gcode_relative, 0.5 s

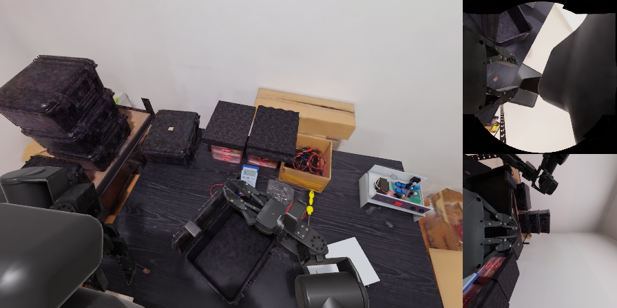R 363 -182 327, 46 89 -2, 89 -46 0, 24. L 84 57 224, -52 -32 -79, -45 89 -7, 59. Camera 89 -242 861, 58 13 -81, 21 -98 0

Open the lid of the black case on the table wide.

T1 G91 G1 X51.2 Y104.5 Z-25.4 A-3.8 B1.8 C-0.2 S17.5
T2 G91 G1 X0.0 Y0.0 Z0.0 A0.0 B0.0 C0.0 S58.3
